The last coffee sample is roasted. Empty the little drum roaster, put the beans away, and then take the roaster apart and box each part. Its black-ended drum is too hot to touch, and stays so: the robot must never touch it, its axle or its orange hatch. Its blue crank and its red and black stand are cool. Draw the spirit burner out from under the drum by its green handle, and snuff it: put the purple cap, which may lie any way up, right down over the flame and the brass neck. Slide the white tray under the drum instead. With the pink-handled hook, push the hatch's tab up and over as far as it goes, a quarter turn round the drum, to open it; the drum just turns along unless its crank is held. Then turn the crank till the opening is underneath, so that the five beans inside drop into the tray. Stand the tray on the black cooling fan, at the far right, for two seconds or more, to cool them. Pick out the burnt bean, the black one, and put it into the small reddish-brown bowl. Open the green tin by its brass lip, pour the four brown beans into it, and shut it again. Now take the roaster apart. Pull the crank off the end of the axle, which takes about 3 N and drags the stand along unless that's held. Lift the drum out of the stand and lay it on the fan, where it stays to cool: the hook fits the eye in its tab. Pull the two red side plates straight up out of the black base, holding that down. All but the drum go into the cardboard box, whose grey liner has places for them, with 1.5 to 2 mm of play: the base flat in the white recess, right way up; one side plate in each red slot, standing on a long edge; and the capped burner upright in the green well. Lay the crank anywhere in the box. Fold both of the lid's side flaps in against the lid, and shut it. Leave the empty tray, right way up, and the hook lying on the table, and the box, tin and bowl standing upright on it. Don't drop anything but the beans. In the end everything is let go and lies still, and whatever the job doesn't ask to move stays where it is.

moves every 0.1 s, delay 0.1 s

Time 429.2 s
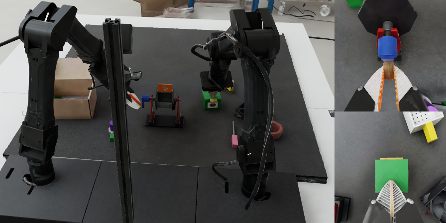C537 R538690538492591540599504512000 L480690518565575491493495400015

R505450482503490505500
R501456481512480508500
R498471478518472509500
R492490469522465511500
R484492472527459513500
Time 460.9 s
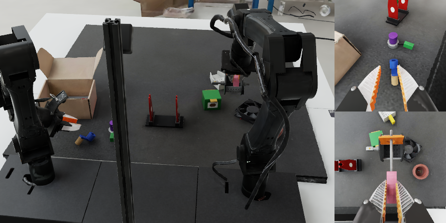C537 R554655501500590545600504492016 L434687492574555538547497412028

R535524531518494499490
R532522531517494499490
R530519530517494498490
R526513524513497498490
R523509516508499497490
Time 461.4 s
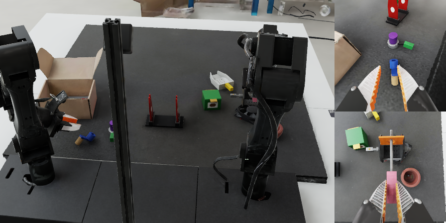C537 R568669502500588548600504492016 L434687492574555538547497412028

R513501516508499498490
R507498516508499498490
R502495517509498499490
R502495517510499499490
R502495517510499499490
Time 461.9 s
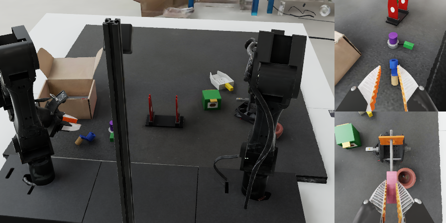C537 R571670502501589546600503492016 L434687492574555538547497412028

R502495517510499499490
R502494515509499499490
R502493514508499499490
R502493512507500499490
R502495509505500499490
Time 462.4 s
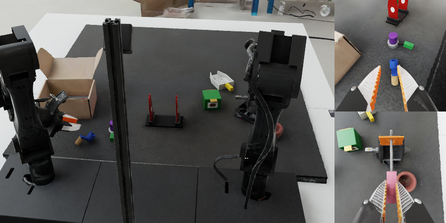C537 R571670505501586551600503493016 L434687492574555538547497412028

R501496505
R501498502
hold
hold
hold
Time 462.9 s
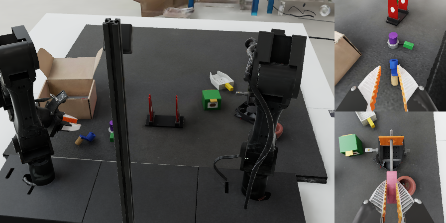C537 R572669506501584554600502493016 L434687492574555538547497412028

hold
R498504502
R496507504501500499490
R496512505
R497515506
R498516506
R498516505
R499513503499501499490
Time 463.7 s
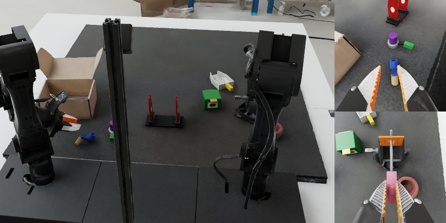C537 R571675507501584554600502494016 L434687492574555538547497412028

R500512502
R501508502
R500506501
R500505500
R500505500
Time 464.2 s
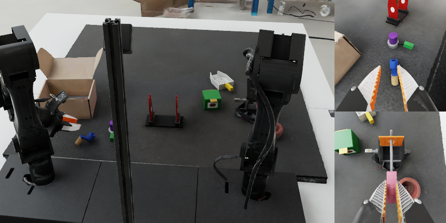C537 R571676507501583555600502494016 L434687492574555538547497412028

R500505499
R500505499
R499504498
R499504498
R499504497
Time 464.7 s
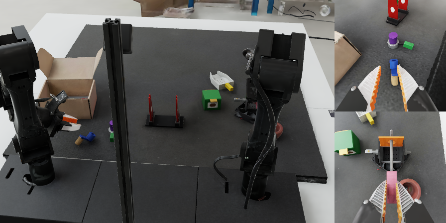C537 R571677508501583555600502495016 L434687492574555538547497412028

R500503497
R500503497
R500502497
R500502497
R499501497
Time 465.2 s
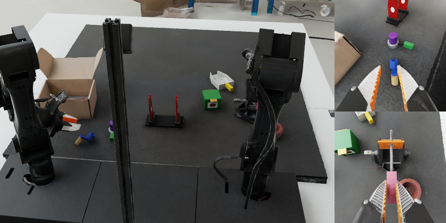C537 R571677508502584555600502493016 L434687492574555538547497412028

R499501497
R499501497
R499501497
R499501497
R499501497
R499501498
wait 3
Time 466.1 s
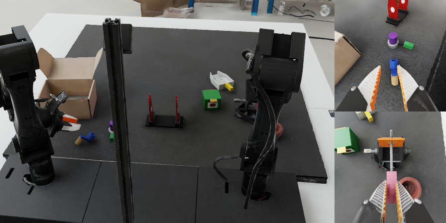C537 R571678507502584554600502493016 L434687492574555538547497412028

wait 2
R502498497502500501490
R503497494503500501490
R502499490504499501490
R502500487504499500490
R498503481502498501490
R495505476500498502490
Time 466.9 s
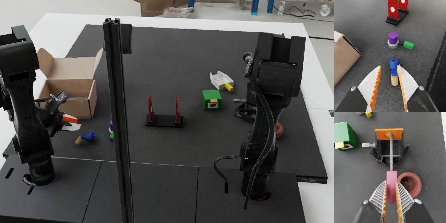C537 R571679503502585553600502492016 L434687492574555538547497412028

R488506473499499501490
R482508470497500500490
R473512472497502500490
R468516474498505500490
R469524487503505500490
